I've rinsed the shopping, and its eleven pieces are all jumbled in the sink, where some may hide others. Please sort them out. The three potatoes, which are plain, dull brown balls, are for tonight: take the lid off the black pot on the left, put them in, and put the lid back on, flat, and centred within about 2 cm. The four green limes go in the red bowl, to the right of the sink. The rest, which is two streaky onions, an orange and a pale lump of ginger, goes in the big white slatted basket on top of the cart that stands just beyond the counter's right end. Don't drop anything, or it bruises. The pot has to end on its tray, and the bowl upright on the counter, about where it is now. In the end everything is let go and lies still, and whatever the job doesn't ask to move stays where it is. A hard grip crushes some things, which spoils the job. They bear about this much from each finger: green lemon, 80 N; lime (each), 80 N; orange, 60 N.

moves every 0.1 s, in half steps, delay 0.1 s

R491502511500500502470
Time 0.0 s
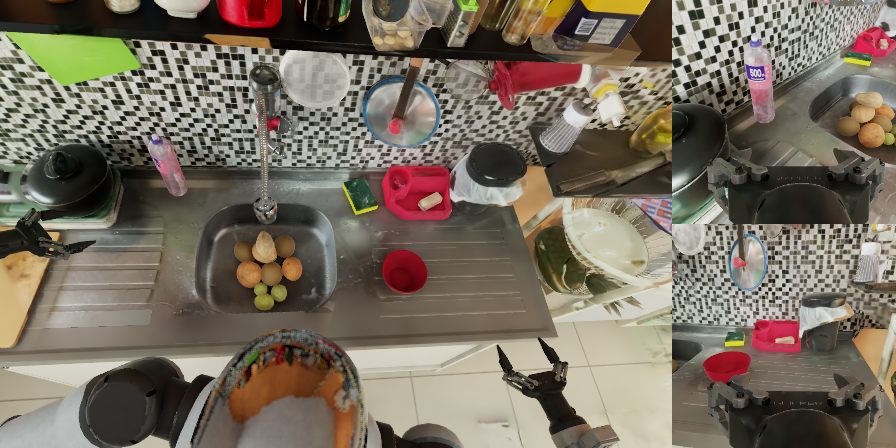C560 R625707302482527595598498519102e573722182 L378709363555557562574503432102e368680234

R481504521498498502470
R458510544498496506478e509482486
R445514559496496508493e513482485
R420526574493492510500
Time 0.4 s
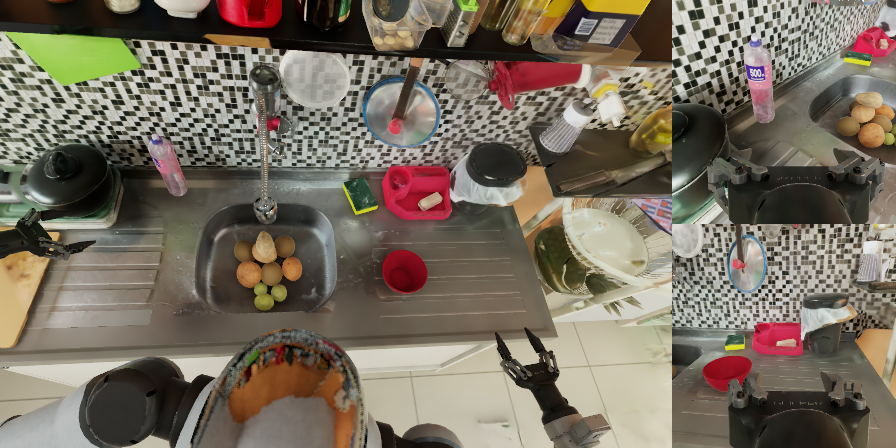C560 R621708308482527595598501519073e574721182 L378709363555557562574503432102e368680234

R406522589495492512500
R393518596497492514500
R387518594497492514500e529504519
R382518588495492514500e537498516
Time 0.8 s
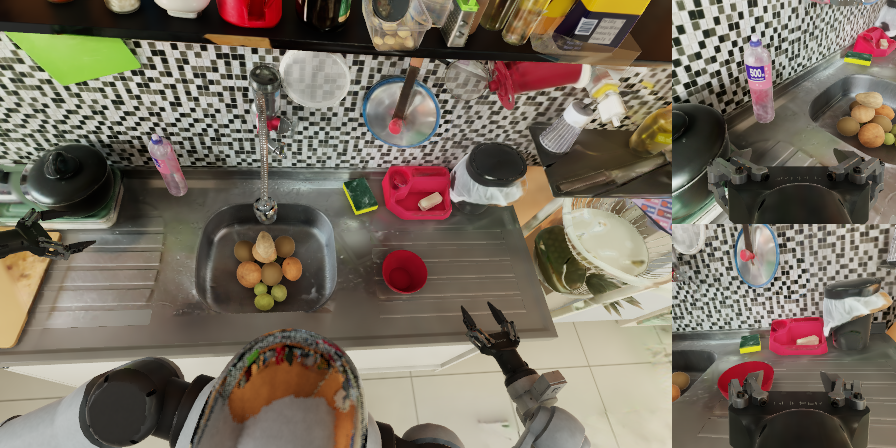C560 R605713326477529593597511521073e577724186 L378709363555557562574503432102e368680234

R378526582491492513500
R374518579493494512500
R372512577495494512500e578484530
R365518565489492513500e596476539
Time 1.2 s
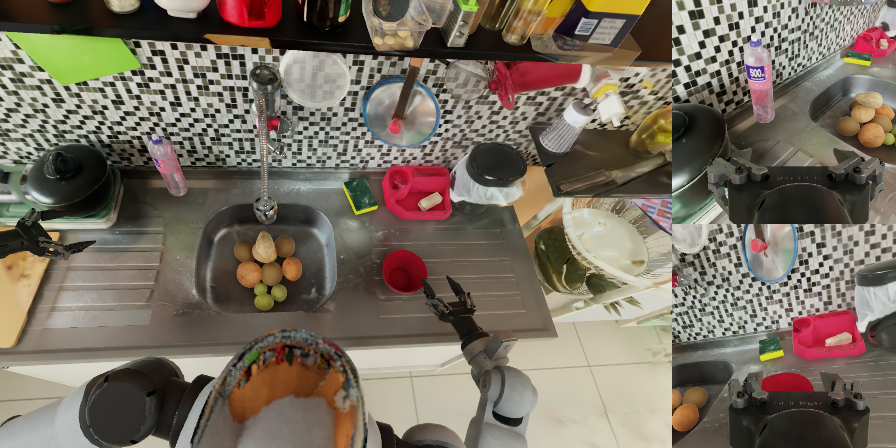C560 R583717343473531591595521521073e585725192 L378709363555557562574503432102e368680234

R363520557487492513500
R358516547487492511500
R354514544485492511500e571504604
R354514534480490509500e571502627
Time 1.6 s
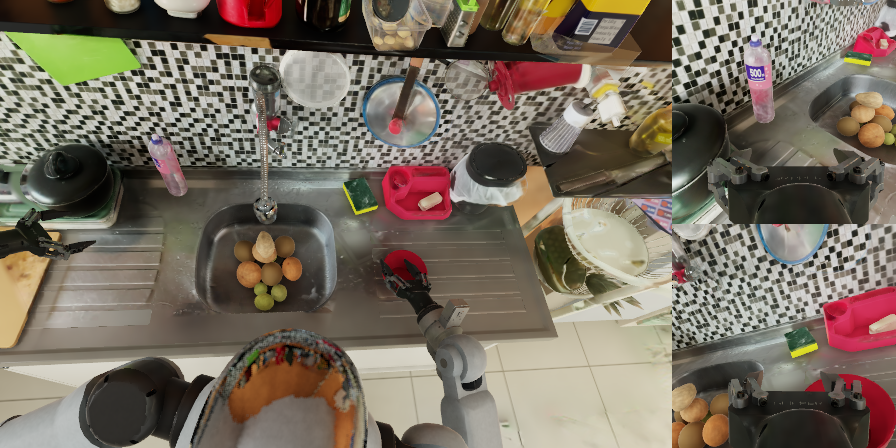C560 R557721355468537587592532521073e599724206 L378709363555557562574503432102e368680234

R355516528478490505500
R355518524476490503500
R353520524474488503500e497518668
R355522522472486499500e479510679
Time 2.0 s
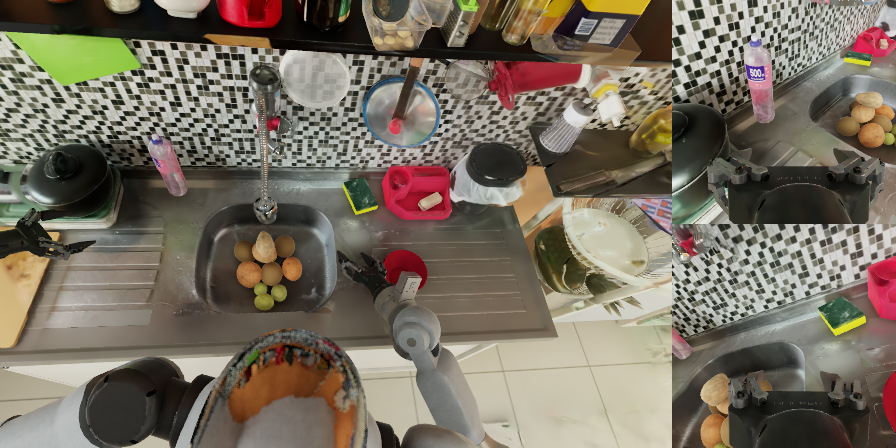C560 R529726360462550577590540518073e605728234 L378709363555557562574503432102e368680234

R359522521472486495500
R361518519472484493500
R363516517470482492500e427478668
R387512516473484489500e444456649
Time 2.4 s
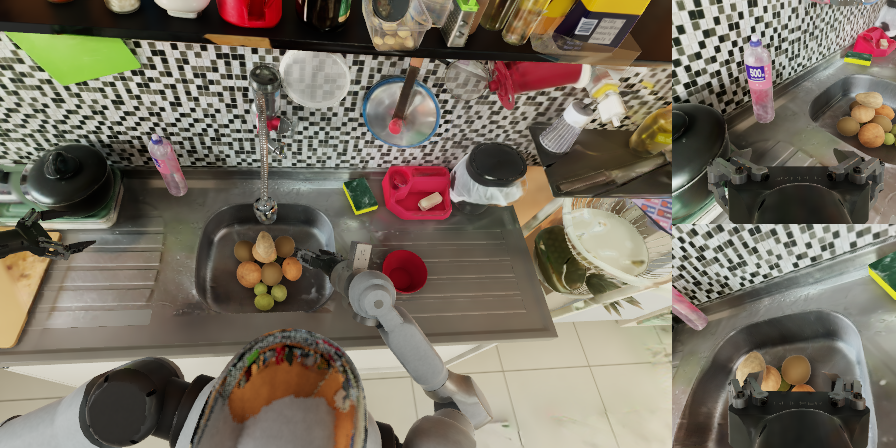C560 R502731364457567560589542517073e595729267 L378709363555557562574503432102e368680234

R407510515477488489500
R434510509484492493500
R452506504488494495500e489452567
R480506503494498496500e510460542
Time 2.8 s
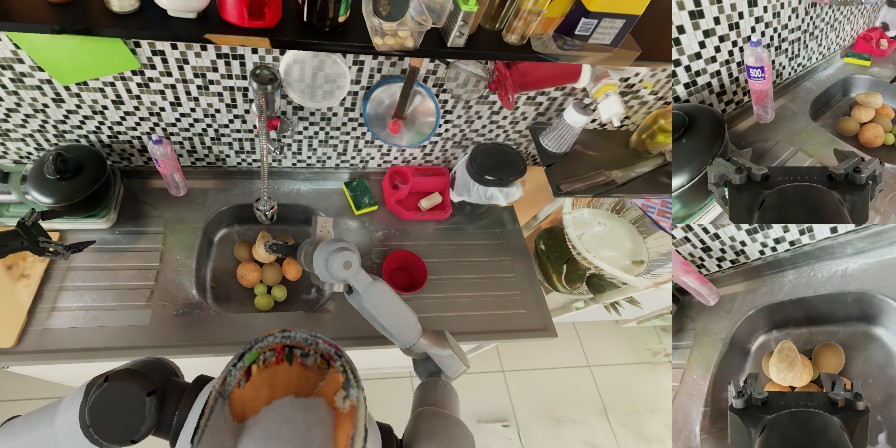C560 R484733365456578545590540518073e584723289 L378709363555557562574503432102e368680234

R498500506
R502506500
R500504498
hold
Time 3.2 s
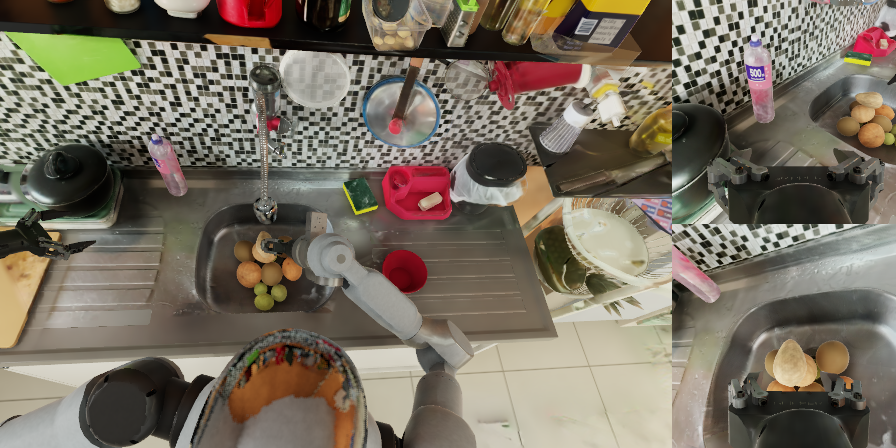C560 R483733366457579544590539518073e586719293 L378709363555557562574503432102e368680234

hold
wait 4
R494510502500504502500
R490520505502508504500
R478540505502510506500e512498495
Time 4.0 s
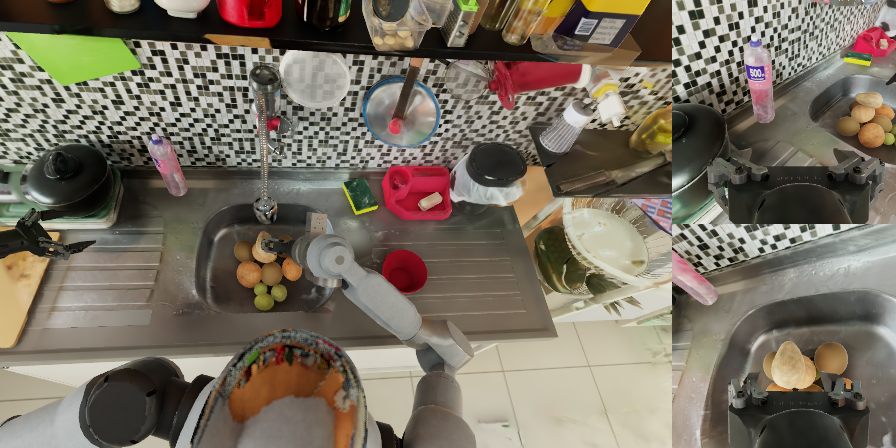C560 R483734367458578546591539516073e586719293 L378709363555557562574503432102e368680234

R468552510504510506500e512492501
R477556521
R475552521
R477542521e501480522
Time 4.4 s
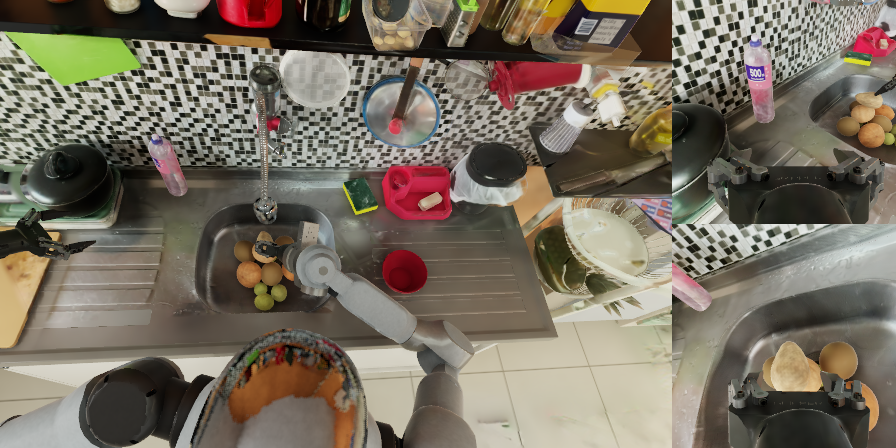C560 R478743371458575551590542512073e586719293 L378709363555557562574503432102e368680234

R481536517e507470528
R491524518
R495520512
R492510504
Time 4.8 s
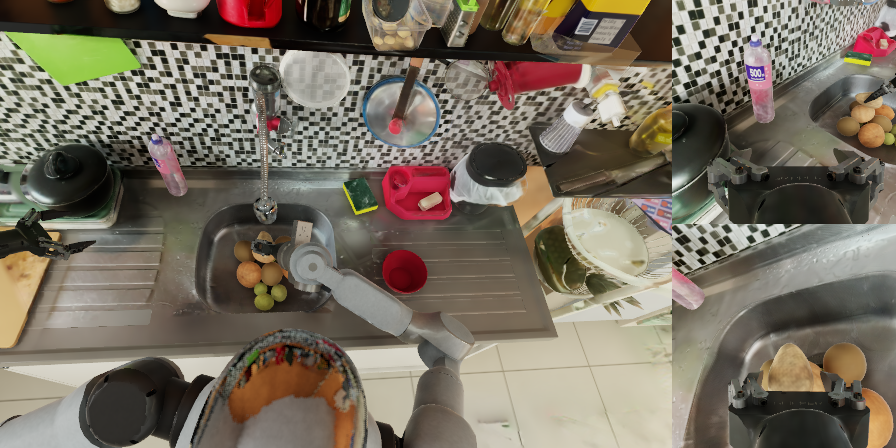C560 R475749374458576550590542512073e586716296 L378709363555557562574503432102e368680234

R496502500e504488508
R496500498e506488508
hold
hold
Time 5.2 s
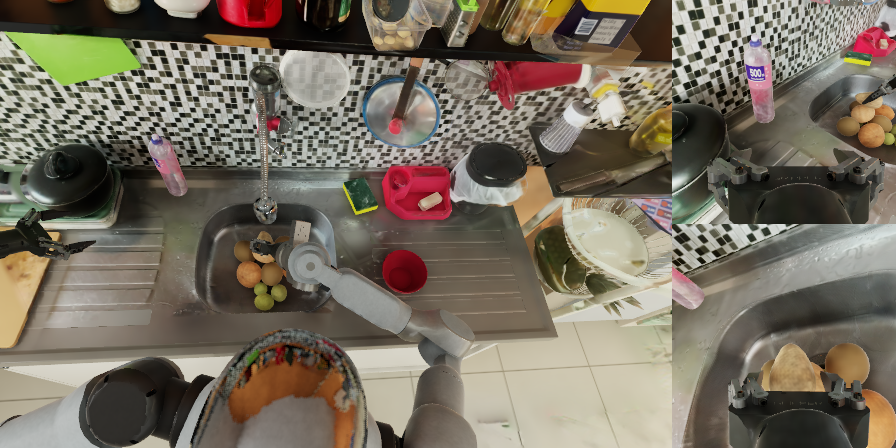C560 R474750375458576550590542512073e586715297 L378709363555557562574503432102e368680234

R500500500500500502460
R500498500500500502460
R500500500498500500460
R500500500500500500460
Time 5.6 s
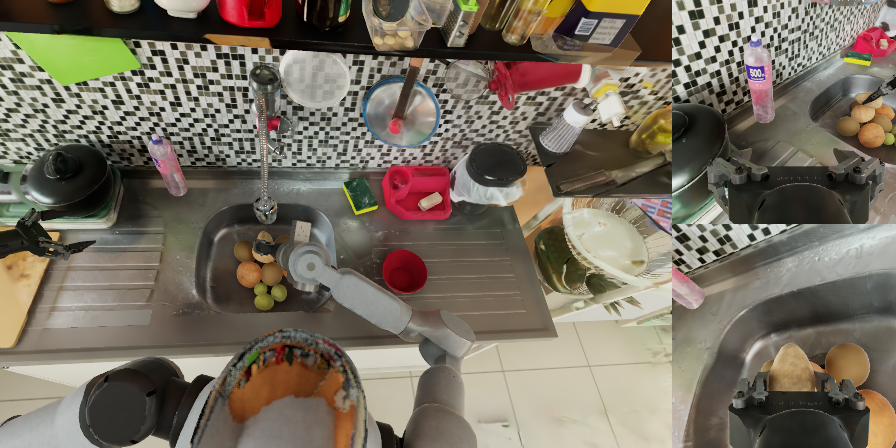C560 R474750375458576550590542512054e586715297 L378709363555557562574503432102e368680234

R500498500500500500460
R500498500500500500460
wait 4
R500490498
R502478496
